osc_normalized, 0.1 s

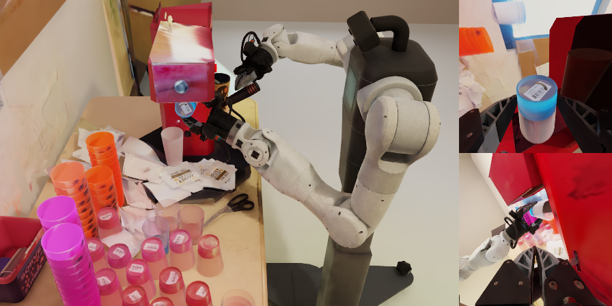R 347 -247 295, 51 82 -24, 74 -57 -35, 0. L 494 -103 321, 87 -38 32, -37 -6 93, 61. Camera 325 980 965, 3 -80 -60, -100 -4 0

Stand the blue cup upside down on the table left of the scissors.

[0.000, 0.000, 0.000, 0.000, 0.000, 0.000, 1.00, 0.001, 0.137, -0.002, 0.000, 0.000, 0.000, -0.26]
